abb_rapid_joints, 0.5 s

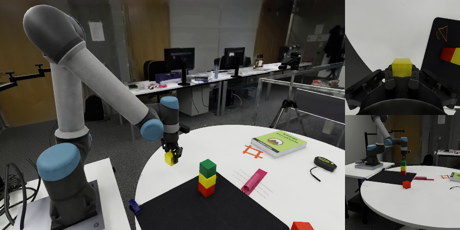R joints -194 -82 133 -141 -90 -25, 424 34 85, 0 0 -100, 20 -98 0, 46. Camera 117 -572 588, 43 82 -38, 88 -48 -3
MoveAbsJ [-193.8,-81.6,133.3,-141.5,-90.1,-25.3], vmax, fine, tool0;
g_MoveTo 46.3;

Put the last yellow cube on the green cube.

MoveAbsJ [-208.1,-87.0,116.2,-119.1,-90.1,-33.0], vmax, fine, tool0;
g_MoveTo 6.1;
